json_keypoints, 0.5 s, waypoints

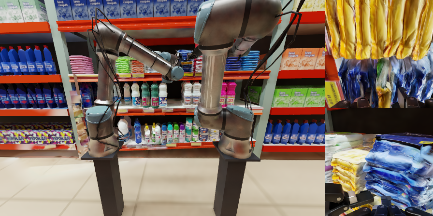R 507 -170 99, 76 56 -34, 59 -81 0, 0. L 505 -133 74, 87 -50 0, 0 1 100, 43. Camera -564 2 -49, 97 4 -25, 4 -100 -2
{"right": {"points": [416.3, -236.6, 139.7, 501.5, -161.7, 99.1, 513.5, -178.2, 99.1]}, "left": {"points": [400.5, -73.8, 73.6, 504.9, -133.1, 105.2, 504.7, -133.5, 42.1]}}

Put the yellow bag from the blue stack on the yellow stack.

{"right": {"points": [421.4, -233.7, 140.2, 507.3, -159.8, 99.4, 519.2, -176.4, 99.4]}, "left": {"points": [406.9, -74.4, 74.3, 511.3, -133.8, 85.2, 511.0, -133.9, 61.6]}}
